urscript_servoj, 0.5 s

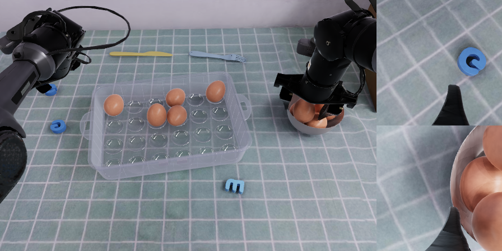R joints 17 119 -99 -7 60 43, 460 -185 62, 22 -7 -97, -40 -92 -2, 62. L joints -8 129 -117 39 62 -73, 553 362 71, 38 47 -80, 81 -59 4, 55. Camera 48 48 543, 61 1 -79, 0 -100 -2
servoj([0.2971, 2.0828, -1.7293, -0.1227, 1.0500, 0.7534]) # right
rq_move(98) # right
servoj([-0.1356, 2.2533, -2.0471, 0.6748, 1.0868, -1.2687]) # left
rq_move(115) # left

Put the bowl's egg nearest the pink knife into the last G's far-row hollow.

servoj([0.2971, 2.0828, -1.7235, -0.1234, 1.0462, 0.7549]) # right
rq_move(112) # right
rq_move(116) # left
